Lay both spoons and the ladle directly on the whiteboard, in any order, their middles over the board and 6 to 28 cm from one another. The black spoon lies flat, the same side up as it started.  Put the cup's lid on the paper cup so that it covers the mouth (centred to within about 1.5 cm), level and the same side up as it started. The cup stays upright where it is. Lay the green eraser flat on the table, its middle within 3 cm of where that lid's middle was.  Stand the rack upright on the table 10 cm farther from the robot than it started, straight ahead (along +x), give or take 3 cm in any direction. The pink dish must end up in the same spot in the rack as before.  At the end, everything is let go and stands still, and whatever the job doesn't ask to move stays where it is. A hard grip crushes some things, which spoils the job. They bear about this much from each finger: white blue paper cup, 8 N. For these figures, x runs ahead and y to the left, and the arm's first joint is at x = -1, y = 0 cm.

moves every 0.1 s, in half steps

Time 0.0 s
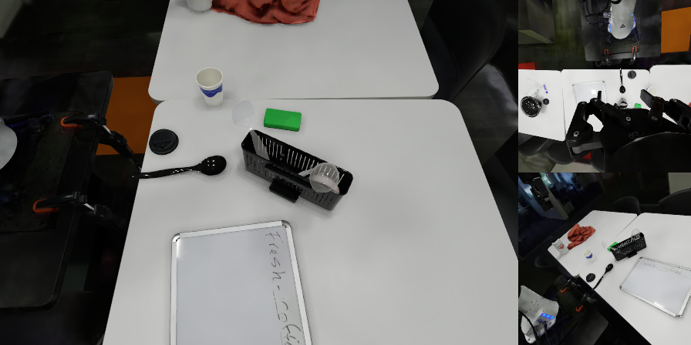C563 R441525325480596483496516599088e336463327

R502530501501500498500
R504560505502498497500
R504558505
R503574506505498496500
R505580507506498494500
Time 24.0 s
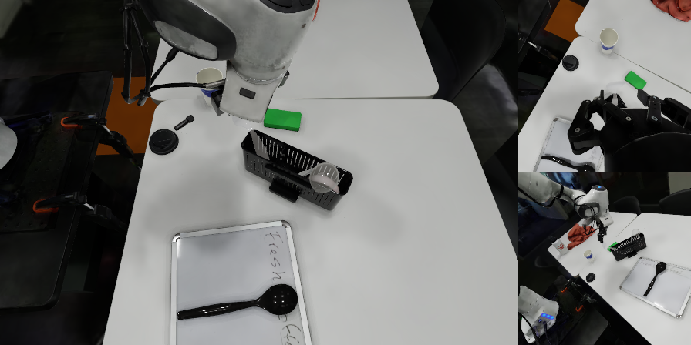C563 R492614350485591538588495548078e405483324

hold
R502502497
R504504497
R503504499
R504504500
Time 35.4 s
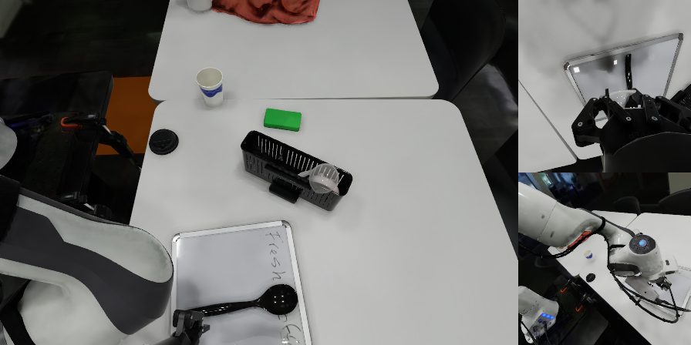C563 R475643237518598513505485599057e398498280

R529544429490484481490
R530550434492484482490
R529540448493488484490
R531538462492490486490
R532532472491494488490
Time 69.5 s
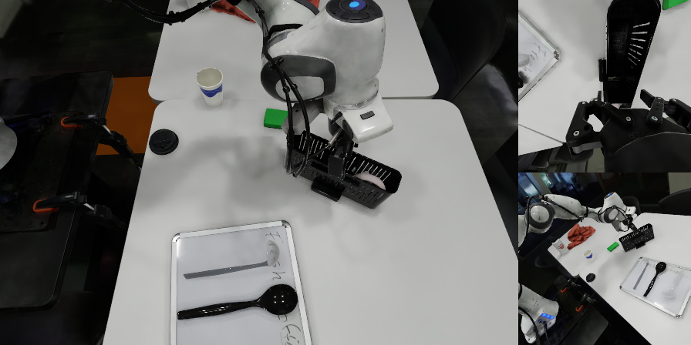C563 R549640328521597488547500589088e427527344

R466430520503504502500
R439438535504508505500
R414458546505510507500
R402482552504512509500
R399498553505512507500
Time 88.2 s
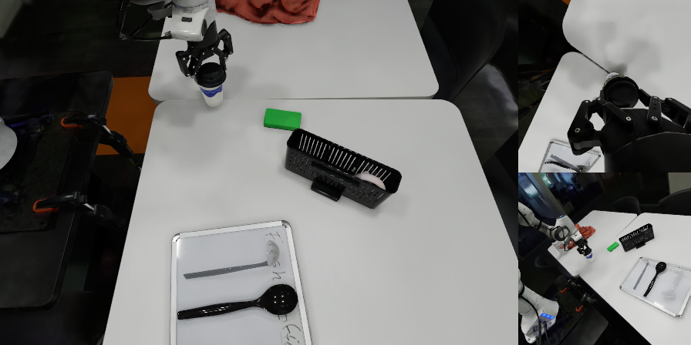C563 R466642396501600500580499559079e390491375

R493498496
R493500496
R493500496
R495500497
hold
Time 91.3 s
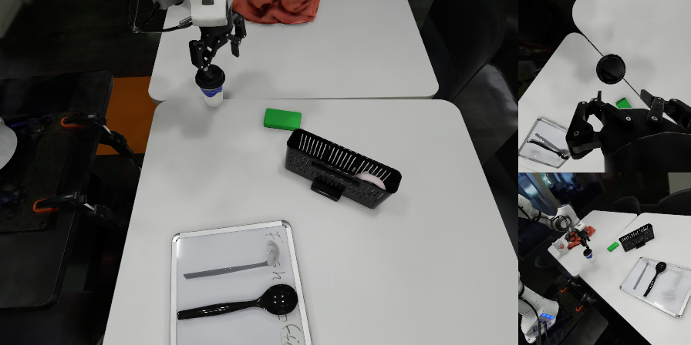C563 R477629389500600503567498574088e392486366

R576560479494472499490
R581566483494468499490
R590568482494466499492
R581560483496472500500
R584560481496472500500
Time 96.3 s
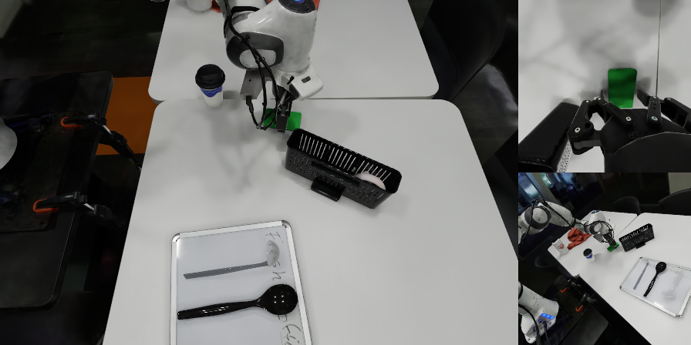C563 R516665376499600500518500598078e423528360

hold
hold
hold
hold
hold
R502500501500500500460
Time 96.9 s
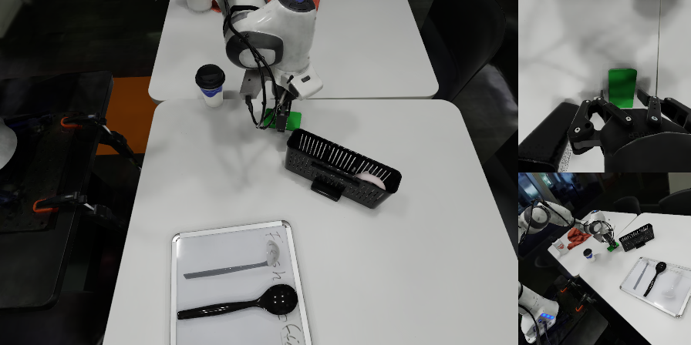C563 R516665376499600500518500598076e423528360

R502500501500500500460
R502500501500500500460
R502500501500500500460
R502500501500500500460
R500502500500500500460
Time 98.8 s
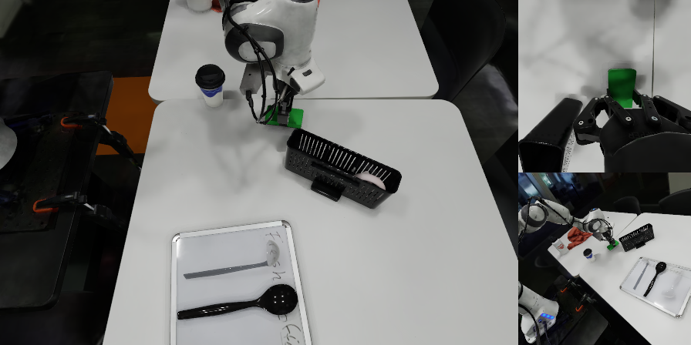C563 R516659375501600499520500598051e421523360

R396412481501524503490
R378438480501528503490
R372464478503528502490
R397480483502522501490
R402484482502522501490
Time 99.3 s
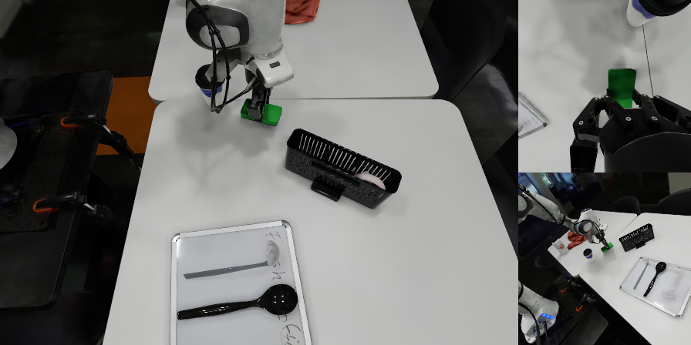C563 R499651372500600499533502594051e414506362

R404482483503524499490
R400482483503528499490
R420480487504522500490
R417478488504522500490
R415478489503524499490
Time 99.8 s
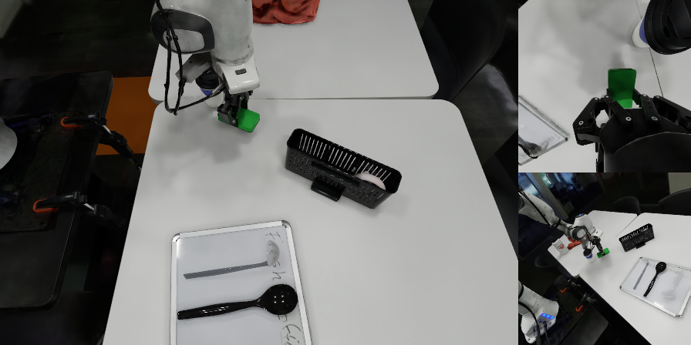C563 R484651368499600498546502589052e408499362

R405478485504526497490
R422480493504520497490
R419480493504522497490
R416480494505524498490
R405480493505526498490
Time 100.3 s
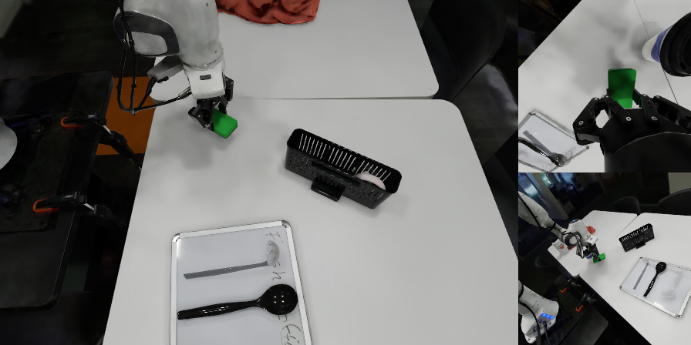C563 R469651364500600498558502582052e403493362

R424480496504522500490
R422480495504522500490
R421480497505524498490
R411480496505526498490
R428482498504520497490
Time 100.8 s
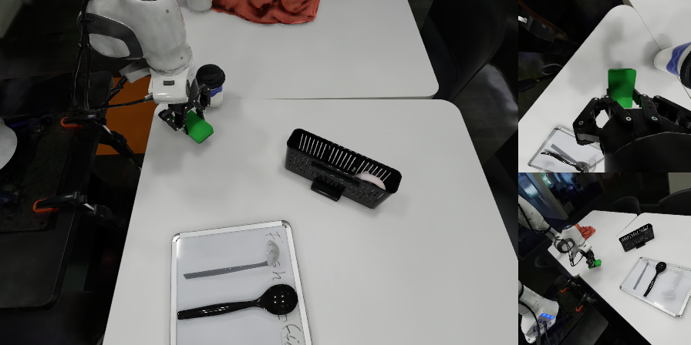C563 R454651361499600498568502573052e399488361

R426480497504522497490
R424480496504524497490
R413482495505526498490
R432482498505520498490
R440502496505520498490
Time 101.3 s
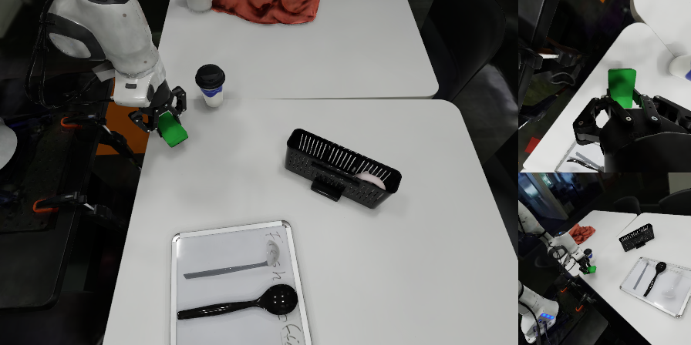C563 R439651359499600497577503564052e397485359

R452516496506518497490
R456528496505518498490
R474524497505510498490
R492530498504506500490
R504534505
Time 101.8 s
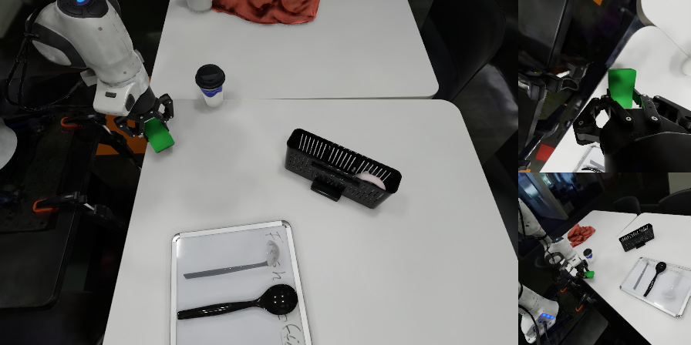C563 R431655357499600498582501557052e402487354

R509536508
R515538511
R516532512
R516528512
R518526513
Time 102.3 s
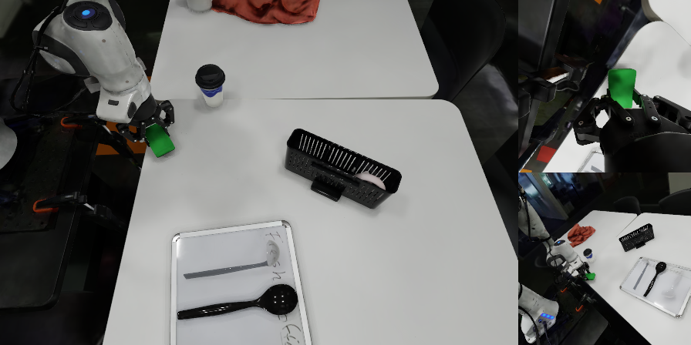C563 R430659357499600498583502556052e408492352

R517526514
R517526514
R515524513
R516520512
R516514512
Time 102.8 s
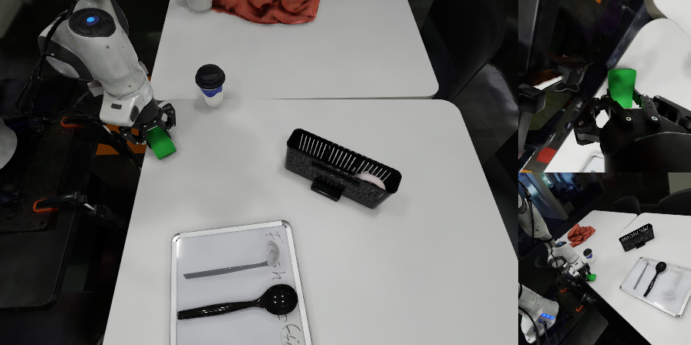C563 R430662357499600498583502556052e410495351

R516510512
R516506512
R516504512
R515504511
R510504506503498499520
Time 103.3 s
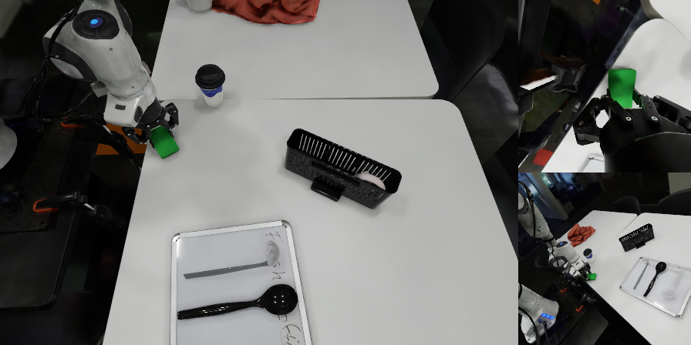C563 R432663358500600500583500556052e412496350

R503504502500498500520
R499502502500500500520
R497500501500500500514
hold
hold
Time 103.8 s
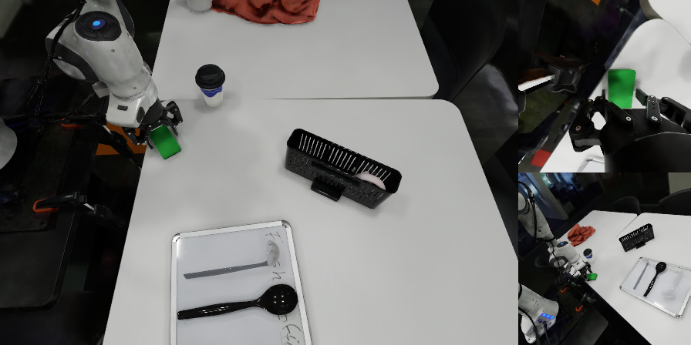C563 R432663358500600500582500557072e411495350

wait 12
R500466500
R502434501
R508388502
R512352507
R518324517
R504358530
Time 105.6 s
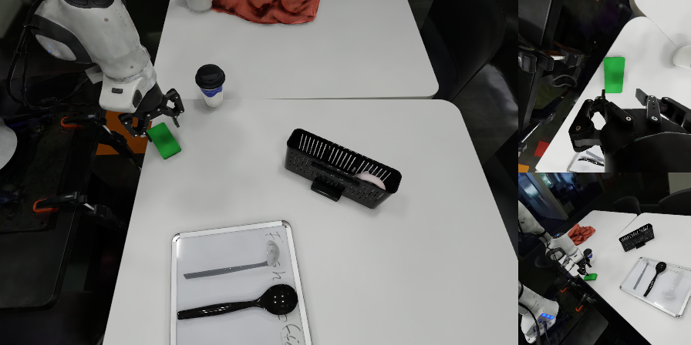C563 R438646356502600498582500558072e394482355

R495360529505502503500
R496362519504502505500
R508350507503504506500
R514336512506506506500
R511328518508506507500e394440284
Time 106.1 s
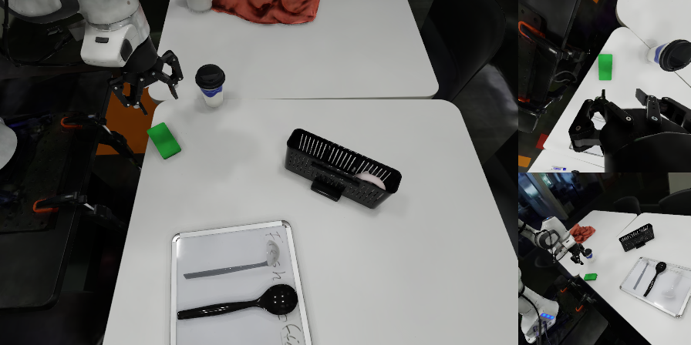C563 R443622357502600496581500559072e373468344

R513324519508506507500e401460277
R519320515509506505500
R527320513508506502500
R532322509505506503500
R531342502
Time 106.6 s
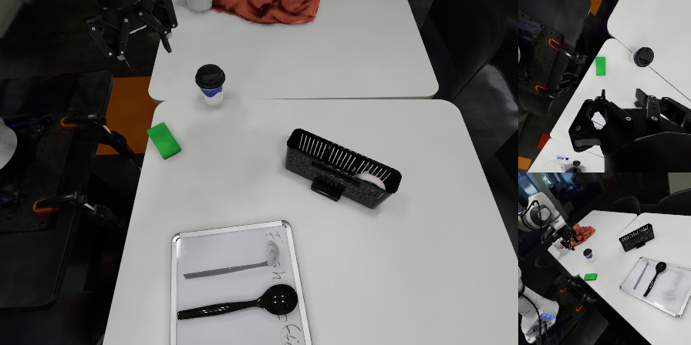C563 R448592360501600501581499558072e358463314

R529358498
R519406495e472504473
R509446492e483500493
R502478492495502502500
R499492493495502504500
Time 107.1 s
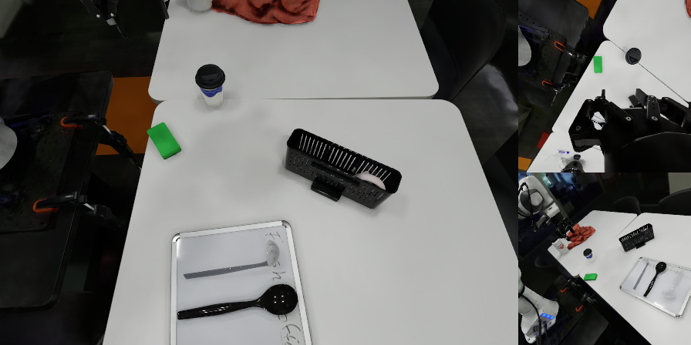C563 R451578360502600502582497558072e353464307

R498494495495502504500
R498494495495502504500
R502494497
R504494497
R504496500
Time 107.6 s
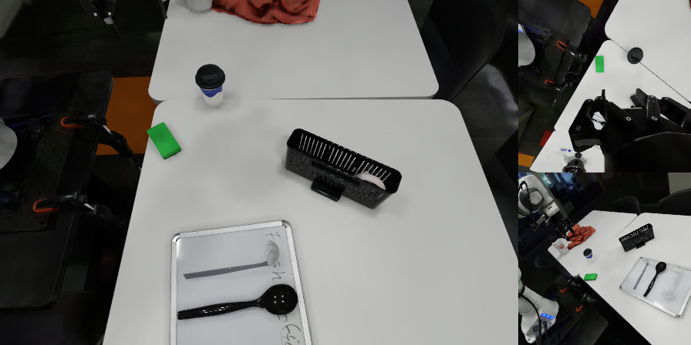C563 R451578359500600500582500557072e353464307

hold
hold
hold
hold
hold
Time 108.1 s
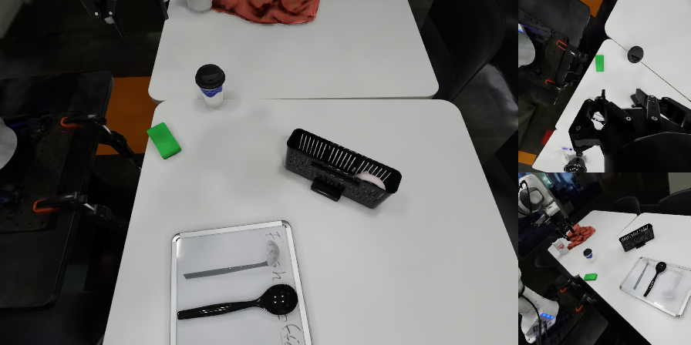C563 R451578359500600499582500557072e353464308

hold
hold
hold
hold
hold
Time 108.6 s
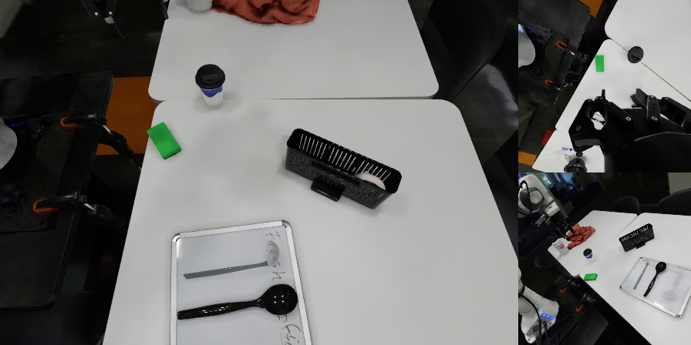C563 R451578359500600499582500557072e353464308

hold
hold
hold
hold
hold
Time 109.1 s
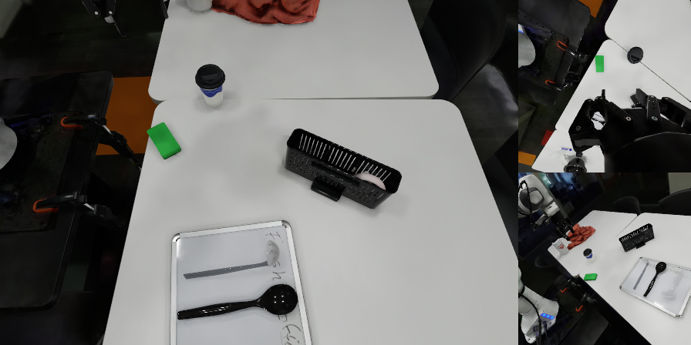C563 R451578360500600499582500557072e353464308

done
